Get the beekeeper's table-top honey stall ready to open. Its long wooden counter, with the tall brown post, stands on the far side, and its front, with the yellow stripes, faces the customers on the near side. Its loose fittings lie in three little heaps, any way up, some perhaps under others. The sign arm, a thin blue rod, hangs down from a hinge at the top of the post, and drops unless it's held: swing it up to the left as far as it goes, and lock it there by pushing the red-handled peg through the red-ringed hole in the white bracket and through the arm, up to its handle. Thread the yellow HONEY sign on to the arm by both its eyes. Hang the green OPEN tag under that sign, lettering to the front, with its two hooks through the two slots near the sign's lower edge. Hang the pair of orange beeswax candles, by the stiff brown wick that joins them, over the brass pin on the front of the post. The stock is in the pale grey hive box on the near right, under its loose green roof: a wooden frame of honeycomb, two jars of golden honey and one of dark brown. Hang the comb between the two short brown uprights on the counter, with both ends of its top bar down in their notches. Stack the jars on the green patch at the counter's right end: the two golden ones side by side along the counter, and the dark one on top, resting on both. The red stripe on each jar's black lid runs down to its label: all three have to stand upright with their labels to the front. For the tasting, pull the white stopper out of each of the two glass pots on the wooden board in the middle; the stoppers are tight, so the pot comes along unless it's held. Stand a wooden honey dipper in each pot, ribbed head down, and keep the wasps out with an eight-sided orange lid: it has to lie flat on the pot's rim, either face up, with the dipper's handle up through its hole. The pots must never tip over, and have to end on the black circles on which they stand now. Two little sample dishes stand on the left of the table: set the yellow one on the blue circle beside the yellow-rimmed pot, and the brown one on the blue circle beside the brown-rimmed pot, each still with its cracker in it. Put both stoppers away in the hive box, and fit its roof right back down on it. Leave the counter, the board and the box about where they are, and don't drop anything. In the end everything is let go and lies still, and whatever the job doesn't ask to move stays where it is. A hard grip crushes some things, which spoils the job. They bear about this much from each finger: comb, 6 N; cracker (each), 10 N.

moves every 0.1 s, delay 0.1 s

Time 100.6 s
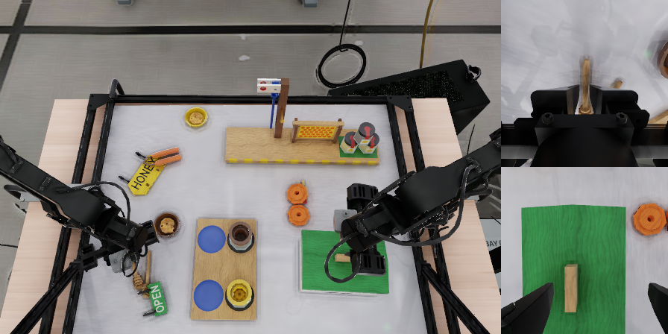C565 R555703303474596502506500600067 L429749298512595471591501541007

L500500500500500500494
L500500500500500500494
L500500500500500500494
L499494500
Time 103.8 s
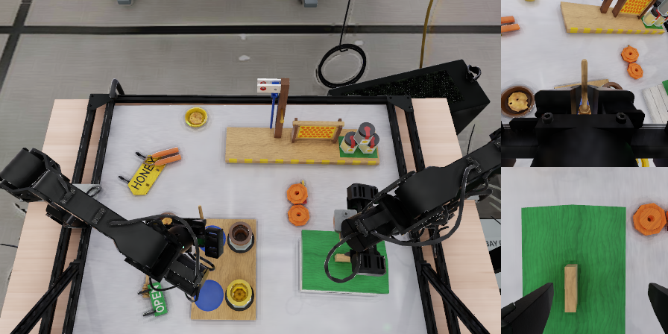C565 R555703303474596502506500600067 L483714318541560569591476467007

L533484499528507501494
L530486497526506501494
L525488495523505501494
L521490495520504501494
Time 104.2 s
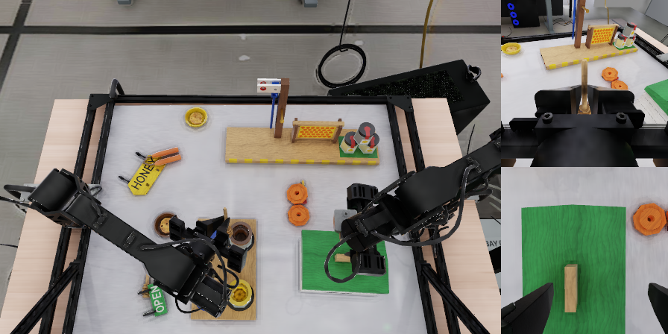C565 R555703303474596502506500600067 L494709317547535581588492453007

L516492495516503500494
L512495495512502500494
L507496497507501500494
L503499498503500500494
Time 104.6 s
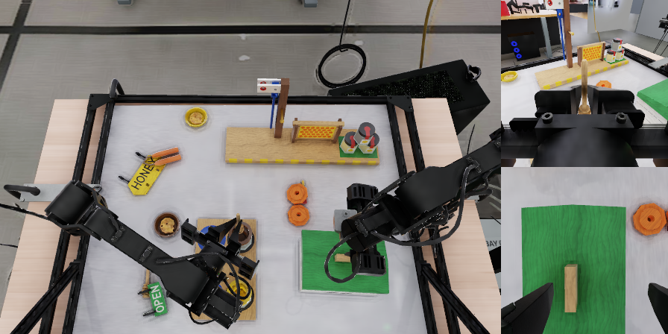C565 R555703303474596502506500600067 L498708316549524584587499450007

hold
hold
hold
hold
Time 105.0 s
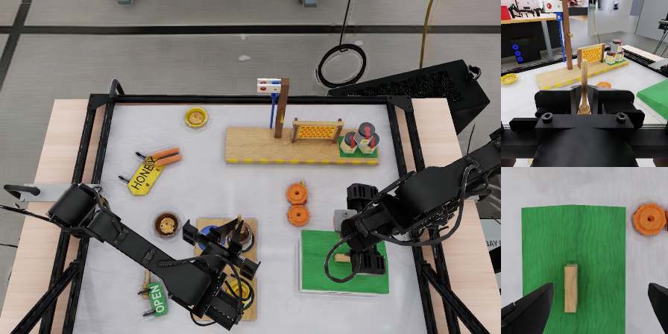C565 R555703303474596502506500600067 L499708316549524584587500450007

hold
hold
L500505500
L500510500
L500513500
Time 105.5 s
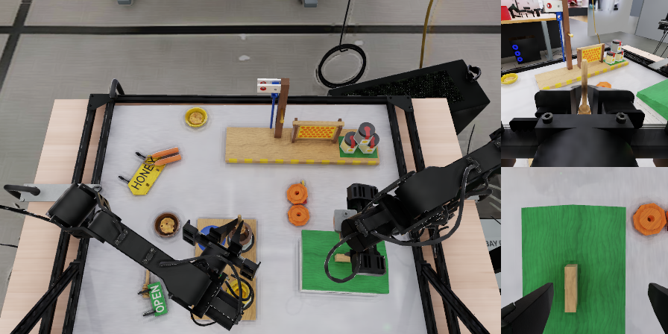C565 R555703303474596502506500600067 L498710316548523584587500450007

L500513500
L500513500
L500514500
L501514500
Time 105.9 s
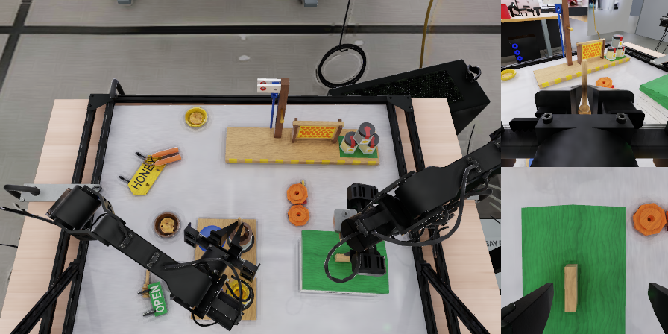C565 R555703303474596502506500600067 L498715316549523584587500450007

L501514500
L500514499
L500515500
L500514500
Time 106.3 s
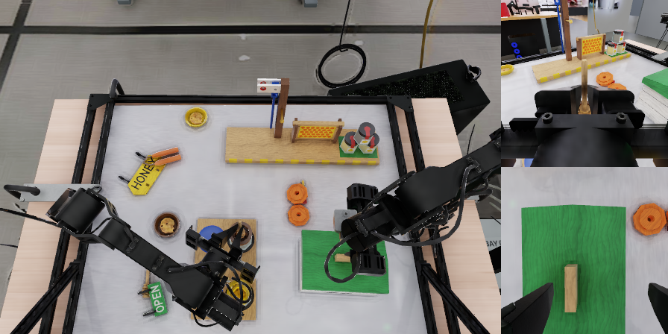C565 R555703303474596502506500600067 L498720316549523584587500450007

L500514499
L500515499
L500518500
L500512500
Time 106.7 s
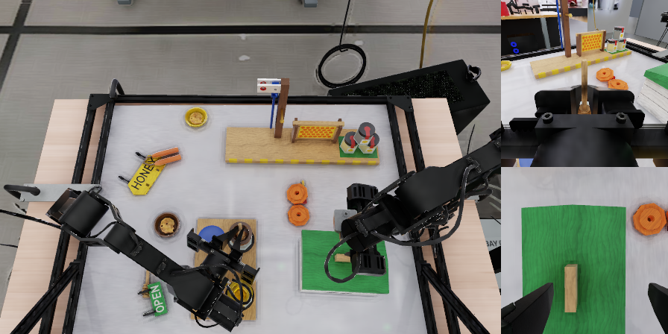C565 R555703303474596502506500600067 L498726316548523584587500450007

L500503500
L500502500
L500503500
L500502500
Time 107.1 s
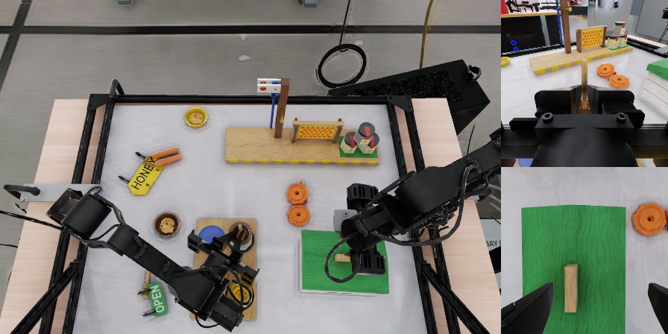C565 R555703303474596502506500600067 L499727316549523584587499450007

hold
L499501500500500501516
L499501500500500501516
L500501500500500500513
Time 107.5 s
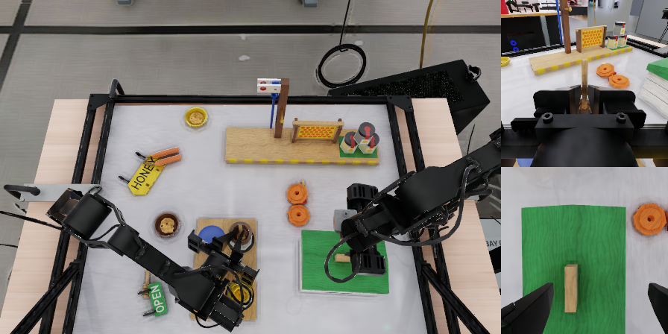C565 R555703303474596502506500600067 L498727316549523584587500450021

hold
hold
hold
hold
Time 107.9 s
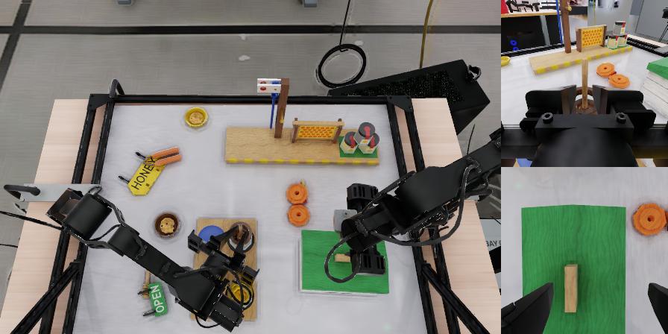C565 R555703303474596502506500600067 L499727316549523584587500450022

L499483500
L498466501
L492461502
L486465503
L481468504
